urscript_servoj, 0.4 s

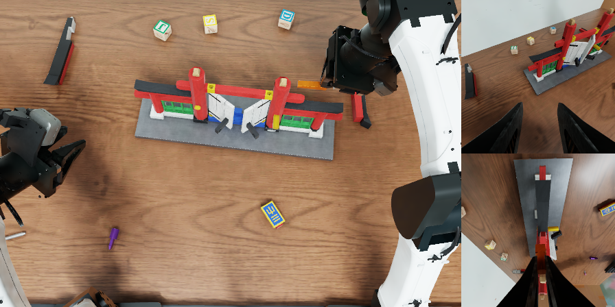R joints 9 118 126 -89 -16 104, 403 -138 223, 8 28 -96, -99 8 -6, 10. L joints 36 70 52 -46 56 59, 288 293 220, 70 -51 -50, -59 -81 0, 41. Camera 31 37 885, 33 -1 -94, 1 -100 1
servoj([0.1649, 2.0679, 2.1943, -1.5608, -0.2878, 1.8208]) # right
rq_move(227) # right
servoj([0.6247, 1.2283, 0.9129, -0.7985, 0.9842, 1.0231]) # left
rq_move(142) # left

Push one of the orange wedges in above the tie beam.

servoj([0.1769, 2.0735, 2.0902, -1.4970, -0.2744, 1.8587]) # right
rq_move(255) # right
rq_move(143) # left
